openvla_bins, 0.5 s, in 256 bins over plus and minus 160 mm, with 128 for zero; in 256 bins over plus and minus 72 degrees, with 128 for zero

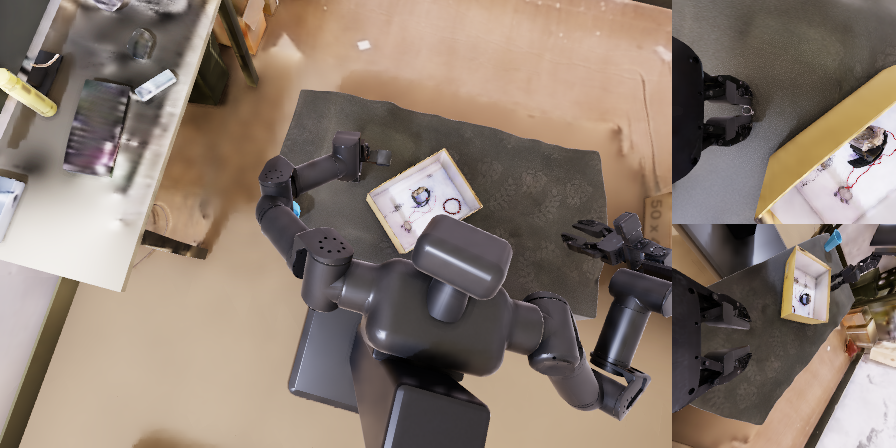R 701 20 1153, -33 -32 89, 81 -59 9, 34. L 81 -193 1437, 15 17 97, -14 98 -15, 18. Camera 1403, 0 -16 -99

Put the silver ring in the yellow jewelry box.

128 128 128 128 128 128 107 129 127 109 129 131 121 0
